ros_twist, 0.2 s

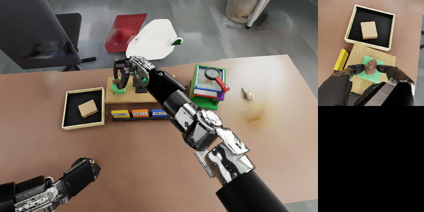R 528 94 152, -5 56 -83, 97 23 10, 23, tips 15 26 148, 1 70 144, -6 34 78, -21 38 75, -39 42 75. L 230 216 81, 56 12 -82, 20 -98 0, 52, tips -46 6 141, -34 80 137, -20 31 71, -5 35 68, 12 40 69. Camera 134 -23 667, 46 -6 -89, -12 -99 0

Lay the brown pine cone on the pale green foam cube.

right_twist: {linear: {x: 0.001, y: -0.002, z: -0.011}, angular: {x: 0.00, y: 0.00, z: 0.00}}
right_gripper: {position: 0.000}
right_thumb: {thumb_x: 0.000, thumb_y: 0.000, thumb_z: 0.000}
right_index: {index_x: 0.000, index_y: 0.000, index_z: 0.000}
right_middle: {middle_x: 0.000, middle_y: 0.000, middle_z: 0.000}
right_ring: {ring_x: 0.000, ring_y: 0.000, ring_z: 0.000}
right_little: {little_x: 0.000, little_y: 0.000, little_z: 0.000}
left_twist: {linear: {x: 0.000, y: 0.000, z: 0.000}, angular: {x: 0.00, y: 0.00, z: 0.00}}
left_gripper: {position: 0.050}
left_thumb: {thumb_x: 0.000, thumb_y: 0.000, thumb_z: 0.000}
left_index: {index_x: 0.000, index_y: 0.000, index_z: 0.000}
left_middle: {middle_x: 0.000, middle_y: 0.000, middle_z: 0.000}
left_ring: {ring_x: 0.000, ring_y: 0.000, ring_z: 0.000}
left_little: {little_x: 0.000, little_y: 0.000, little_z: 0.000}
